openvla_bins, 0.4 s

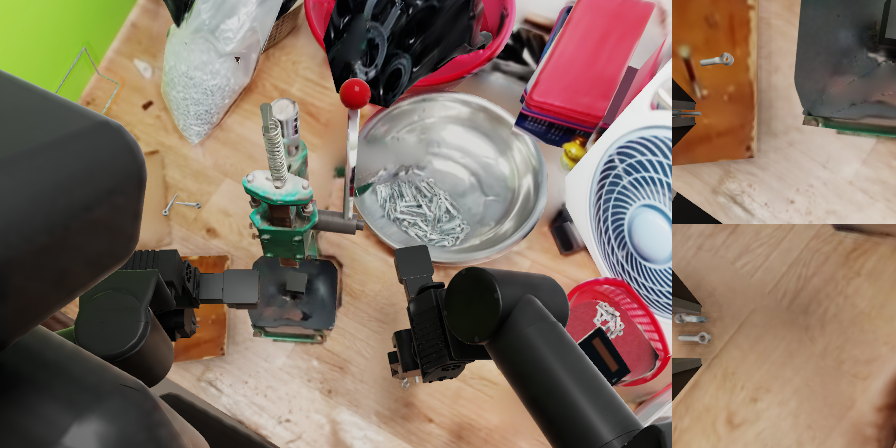R 117 208 912, -1 42 91, 99 -15 8, 35. L -223 149 928, 0 42 91, 3 90 -42, 5. Camera 947, 0 -43 -90

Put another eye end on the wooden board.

126 119 139 127 129 128 58 129 128 129 128 128 128 0
